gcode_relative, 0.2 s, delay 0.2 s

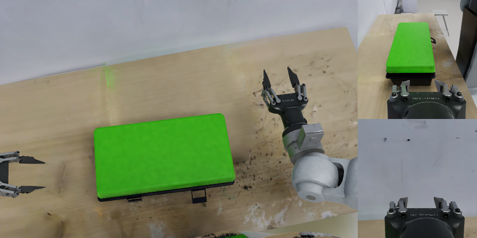R 458 -285 252, 98 -9 -20, -9 -100 0, 59. L 330 334 218, -7 -76 -64, -100 9 0, 58. Camera 86 51 1118, 33 -7 -94, -22 -98 0

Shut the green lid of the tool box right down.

M2
